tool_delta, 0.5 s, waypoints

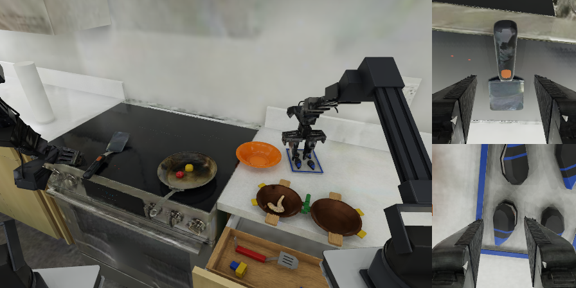R 307 559 770, -1 99 11, 100 0 8, 37. L -457 509 672, 11 81 57, -98 -1 21, 53. Camera 596, 0 54 84, 100 0 0

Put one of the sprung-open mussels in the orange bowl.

R493501517500497501499 L500500500500500500501
